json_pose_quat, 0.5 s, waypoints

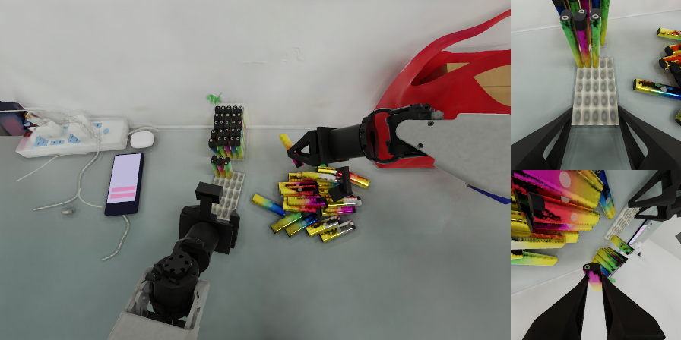R 536 -35 96, 22 71 -67, -38 70 60, 23. L 431 135 13, 70 -15 -70, -22 -97 -1, 69. Camera 287 50 532, 43 0 -90, -1 -100 -1
{"right": {"position": [0.536, -0.035, 0.096], "rotation": [0.180, -0.139, 0.904, 0.362], "gripper": 0.023}, "left": {"position": [0.431, 0.135, 0.013], "rotation": [0.038, 0.915, -0.105, 0.386], "gripper": 0.069}}

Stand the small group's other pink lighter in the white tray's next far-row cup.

{"right": {"position": [0.532, -0.019, 0.102], "rotation": [0.095, 0.044, 0.903, 0.416], "gripper": 0.012}, "left": {"position": [0.429, 0.134, 0.011], "rotation": [0.040, 0.918, -0.105, 0.381], "gripper": 0.065}}
